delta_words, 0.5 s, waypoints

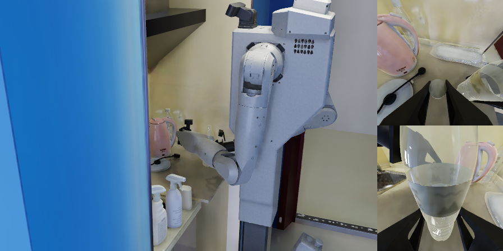R 107 885 2018, -97 22 6, 6 0 100, 58. L 4 829 2023, 11 50 86, 99 -1 -12, 31. Camera 984, 0 34 94, 100 0 0

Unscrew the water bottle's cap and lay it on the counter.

R right 2 down 17 away 2 tipaway 0 open 32 L right 3 down 55 near 3 cw 2 close 31
